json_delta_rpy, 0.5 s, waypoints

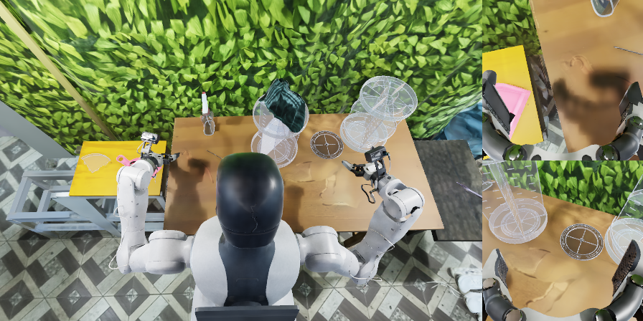R 354 -441 274, 89 38 -25, 40 -92 3, 121. L 461 340 151, 78 -24 -58, -26 -96 4, 121. Camera -137 7 1208, 46 0 -89, -2 -100 -1

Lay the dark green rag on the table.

{"right": {"position": {"x": 26.3, "y": 50.8, "z": 50.9}, "rotation": {"roll": -2.9, "pitch": 8.3, "yaw": 2.6}}}
